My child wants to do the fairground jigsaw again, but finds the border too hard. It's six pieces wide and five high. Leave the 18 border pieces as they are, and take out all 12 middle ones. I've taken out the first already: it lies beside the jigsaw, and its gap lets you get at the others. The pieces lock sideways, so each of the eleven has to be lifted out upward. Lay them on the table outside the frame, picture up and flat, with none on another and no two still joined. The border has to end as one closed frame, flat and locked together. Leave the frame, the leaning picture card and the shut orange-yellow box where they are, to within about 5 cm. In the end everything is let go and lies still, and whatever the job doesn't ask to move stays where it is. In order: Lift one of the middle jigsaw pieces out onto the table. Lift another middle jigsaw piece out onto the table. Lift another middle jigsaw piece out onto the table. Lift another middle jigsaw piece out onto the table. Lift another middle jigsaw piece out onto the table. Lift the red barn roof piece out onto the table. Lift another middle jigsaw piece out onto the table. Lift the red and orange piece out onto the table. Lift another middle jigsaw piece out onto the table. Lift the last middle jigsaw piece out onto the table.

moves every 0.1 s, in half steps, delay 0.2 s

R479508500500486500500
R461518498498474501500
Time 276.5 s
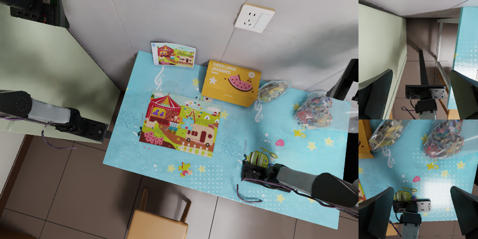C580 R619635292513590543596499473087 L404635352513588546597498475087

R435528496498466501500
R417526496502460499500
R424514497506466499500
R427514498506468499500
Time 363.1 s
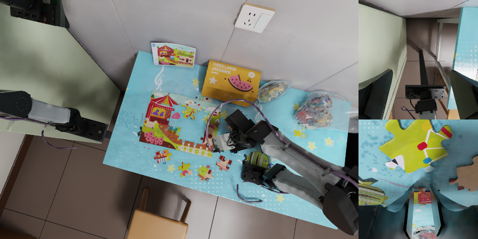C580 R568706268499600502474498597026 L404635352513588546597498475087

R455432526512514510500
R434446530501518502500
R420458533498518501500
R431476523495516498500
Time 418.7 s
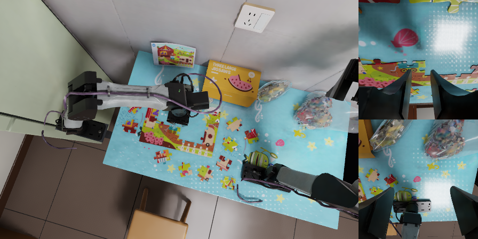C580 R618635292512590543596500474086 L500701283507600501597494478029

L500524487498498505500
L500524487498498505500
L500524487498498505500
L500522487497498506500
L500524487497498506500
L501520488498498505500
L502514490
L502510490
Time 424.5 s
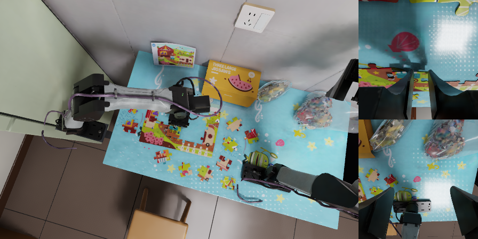C580 R618635292512590543596500474086 L500704282505600501598496479022

L503474501501500493500
L503480501
L501484502500500496500
L501490502501500497500
L498494501
L498494501
L498492501
L498492501
L498494501
L498492501
L498492501
L498492501
L498494501
L498492501
L498494501
L498494501
L498494501
L498494501
L479476486500500500500
L461458473499500503500
L438456456
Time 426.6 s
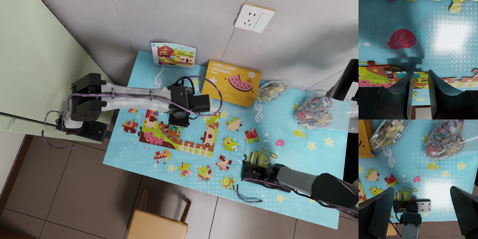C580 R618635292512590543596500474086 L500704281505600501598495479022

L423452448
L415456445499500503500
L421468449
L426478449
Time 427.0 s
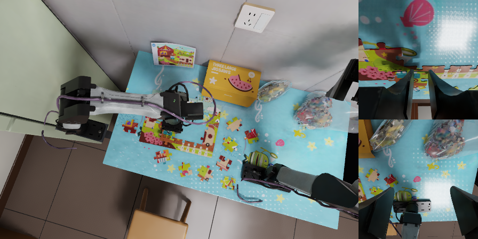C580 R618635292512590543596500474086 L491700274503600500597497477022

L421484449
L450482465
L455482465500496496500
L454486463500496496500
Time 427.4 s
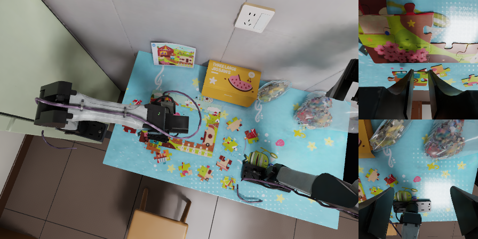C580 R618635292512590543596500474086 L478699264500600500597500476022

L441492461
L446500463499498498500
L461506473
L475508484498494496500
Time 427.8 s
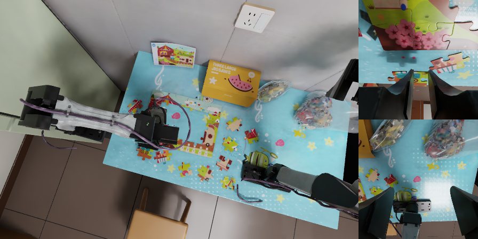C580 R618635292512590543596500474086 L470700258498600500597502476022

L486512491498496496500
L496510497497496495500
L499512498497498495500
L497510499
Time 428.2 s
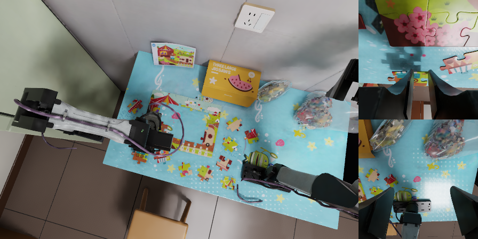C580 R618635292512590543596500474086 L467703256498600501597502477022

L497512499
L496514500
L493518499
L491520500
